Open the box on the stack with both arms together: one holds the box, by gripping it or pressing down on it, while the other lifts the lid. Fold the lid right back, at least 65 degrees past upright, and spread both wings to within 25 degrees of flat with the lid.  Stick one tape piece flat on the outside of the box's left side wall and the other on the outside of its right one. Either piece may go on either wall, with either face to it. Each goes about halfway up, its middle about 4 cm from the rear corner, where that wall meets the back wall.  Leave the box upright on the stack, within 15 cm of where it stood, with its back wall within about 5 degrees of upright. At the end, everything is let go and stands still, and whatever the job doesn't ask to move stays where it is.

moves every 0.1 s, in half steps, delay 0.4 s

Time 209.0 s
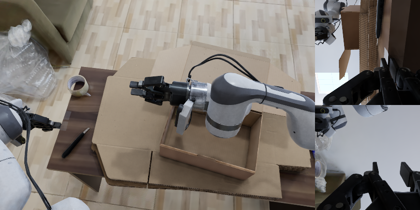C563 R480663347401500515500400500039e638654282 L400742350599501485499600500002e383654304

hold
hold
hold
hold
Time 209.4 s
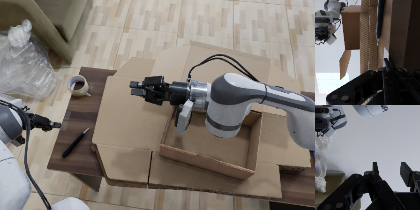C563 R480663347401500515500400500039e638654282 L399742350599500485500600500002e383654304

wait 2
L501494502
L499490503
L499470503
L496450501
L501414502
L507382502
L525354500
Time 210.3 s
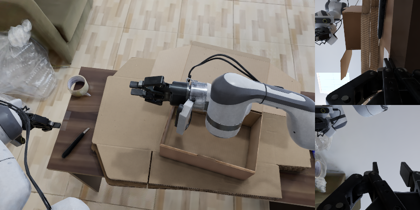C563 R480663347401500515500400500039e638654282 L399741349599499485501600500002e383653304

L543340496
L568336494498498505499
L583338490495498504499
L601344486495496504499
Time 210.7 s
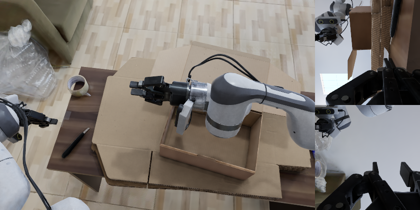C563 R480663347401500515500400500039e638654282 L398729351599498484502600501002e384646304

L611352483495496504499e574328451
L621362482495494504499e577336442
L627372482496494506499
L636384483496492508499
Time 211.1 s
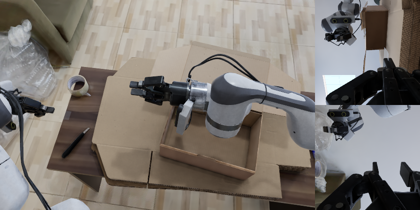C563 R480663347401500515500400500039e638654282 L406707353598498483502600502002e390627302

L643392480496492508499
L652402480496494508499
L655410476496494508499
L643430474496494508499
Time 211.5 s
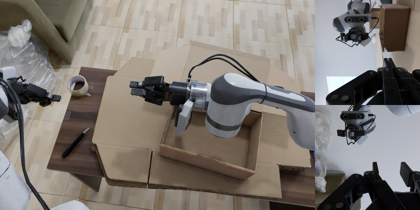C563 R480663347401500515500400500039e638654282 L420686354598497482504600501002e399609297

L630446472497492510499
L617460472497492510499
L586476475496492508499
L586484473496494508499
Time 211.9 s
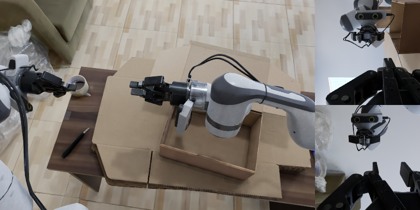C563 R480663347401500515500400500039e638654282 L440671354598496482504600501002e409596290

L590488473496494508499
L595492474496494508499
L580496475497494510499
L574500475497496510499
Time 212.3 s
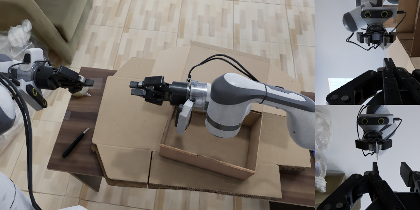C563 R480663347401500515500400500039e638654282 L453665353598497483504600502002e416588284

L563502474497496510499
L557506476497494510499
L552508478497494510499
L547508477497494510499
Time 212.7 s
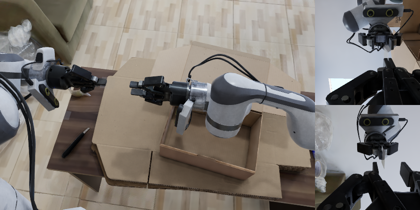C563 R480663347401500515500400500039e638654282 L463663352598496483504600501002e420586281

L541508477496496508499
L539510478496496508499
L537512479497496510499
L535512479497496510499
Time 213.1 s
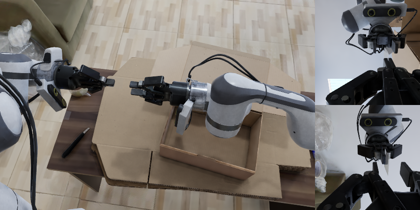C563 R480663347401500515500400500039e638654282 L469662351599497483504600501002e422584279

L533510480497496510499
L531510481497496510499
L525510481497496510499
L521510482497496510499
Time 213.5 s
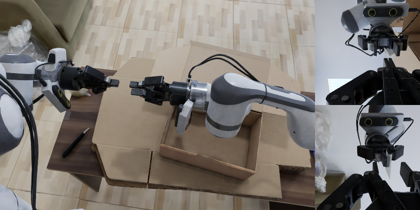C563 R480663347401500515500400500039e638654282 L472662350599496483504600501002e423583278

L519512483499496509499
L519512483499496509499
L519512483499496509499
L518508483498496507499
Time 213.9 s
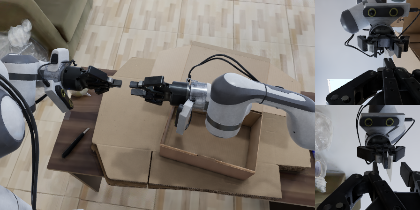C563 R480663347401500515500400500039e638654282 L474662350599496483504600501002e424583277

L510504486
L504502492
hold
hold
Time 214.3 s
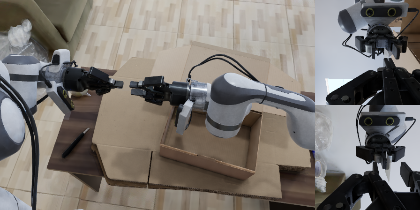C563 R480663347401500515500400500039e638654282 L476663349599499484501600501002e425582276

L497502503
L497502503
L497502503
L497502503
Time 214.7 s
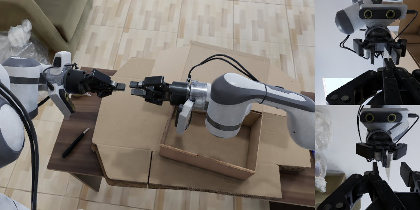C563 R480663347401500515500400500039e638654282 L476663347599500486500600500002e426581274

L497502503
L497502503
L497502503
L497502503
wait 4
R500500500500500500460
R500500500500500500460
R500500500500500500463
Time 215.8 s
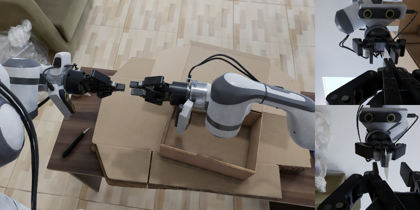C563 R480663347401500515500400500039e638654282 L476664348599500486500600500002e425581274

R500500500500500500473
R499500498500500500482
R500500500500500500492 L501498497
hold
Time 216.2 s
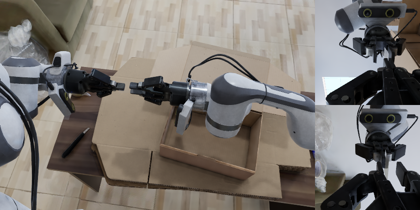C563 R480663347401500515500400500017e638654282 L476664348599500486500600500002e425581274

hold
hold
hold
hold
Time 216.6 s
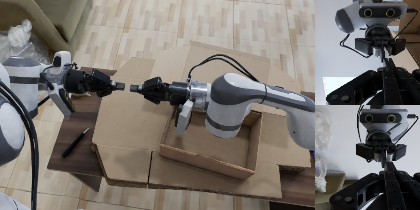C563 R480663347401500515500400500001e638654282 L476663348599500486500600500002e425581274

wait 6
L501500497500502500540
L501500497500502500540
L499500498500502500537
L500502500501500502528
L500502500501500502519
L500502500501500502509
hold
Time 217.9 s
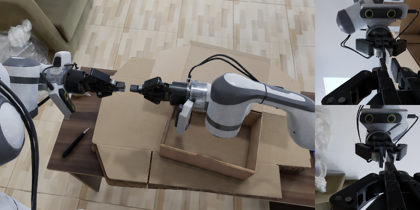C563 R480663347401500515500400500001e638654282 L476663348599499485501600500023e425581274

hold
hold
hold
hold
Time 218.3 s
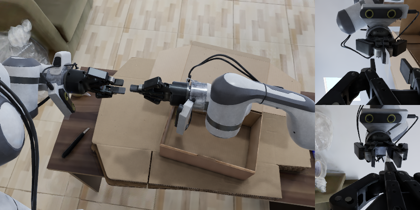C563 R480663347401500515500400500001e638654282 L476663348599499485501600500042e425581274

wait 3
L496502501
L494502502
R510500499499500498499 L476502504
R522500497498500494499 L458502508
R552500491496500489499 L434504512
R576502482494500483499 L416504514
R589504476493500479499 L412502513
R599508468493500475499 L408504515498502494500
R600512464492500471499 L406508515498502494500
